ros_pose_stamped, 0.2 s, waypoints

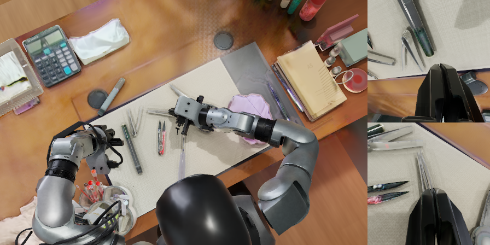R 314 -45 23, 56 63 -54, 74 -67 -1, 0. L 322 132 58, 21 -31 -93, 40 89 -21, 0. Camera 107 15 944, 18 -8 -98, -42 -91 0
right_pose: {position: {x: 0.3136, y: -0.0447, z: 0.0228}, orientation: {x: -0.803, y: -0.351, z: -0.438, w: 0.199}}
right_gripper: {position: 0.0000}
left_pose: {position: {x: 0.3219, y: 0.1320, z: 0.0577}, orientation: {x: 0.191, y: 0.962, z: -0.136, w: 0.137}}
left_gripper: {position: 0.0000}

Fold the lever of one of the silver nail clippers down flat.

right_pose: {position: {x: 0.3150, y: -0.0438, z: 0.0328}, orientation: {x: -0.801, y: -0.353, z: -0.439, w: 0.200}}
left_pose: {position: {x: 0.3218, y: 0.1313, z: 0.0576}, orientation: {x: 0.194, y: 0.962, z: -0.135, w: 0.136}}
